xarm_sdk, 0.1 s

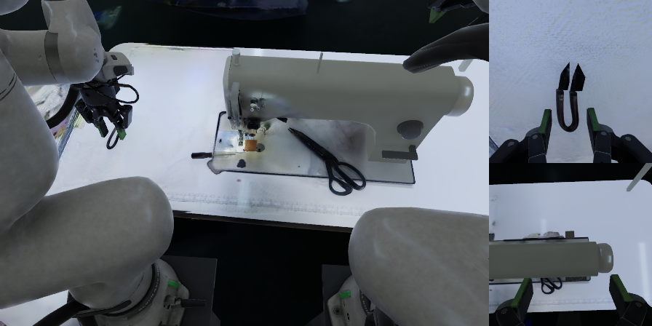R 351 -289 399, 48 -1 -88, -3 -100 0, 91. L 384 395 21, -21 3 -98, -13 -99 0, 46. Camera -105 0 723, 51 6 -86, 6 -100 -3
right.set_servo_cartesian([350.7, -288.5, 399.2, -179.8, -28.8, -1.6])
right.set_gripper_position(850)
left.set_servo_cartesian([383.6, 394.8, 20.9, 180.0, 12.2, -7.4])
left.set_gripper_position(435)

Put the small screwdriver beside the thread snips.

left.set_servo_cartesian([383.6, 394.2, 23.1, 180.0, 12.2, -7.3])
left.set_gripper_position(437)
